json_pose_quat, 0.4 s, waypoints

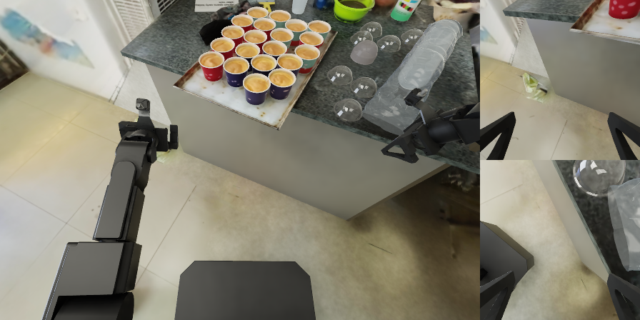R 536 -382 81, 33 26 -91, 62 -79 0, 99. L 611 276 35, 85 9 -52, 2 -99 -14, 99. Base. Camera 219 25 535, 49 0 -87, 1 -100 0
{"right": {"position": [0.536, -0.382, 0.081], "rotation": [0.070, -0.923, -0.320, -0.205], "gripper": 0.099}, "left": {"position": [0.611, 0.276, 0.035], "rotation": [0.064, -0.870, 0.024, -0.487], "gripper": 0.099}, "base": [0.000, 0.000, 0.000]}

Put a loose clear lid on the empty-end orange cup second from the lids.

{"left": {"rotation": [0.064, -0.871, 0.024, -0.487]}, "base": [0.019, -0.005, 0.020]}
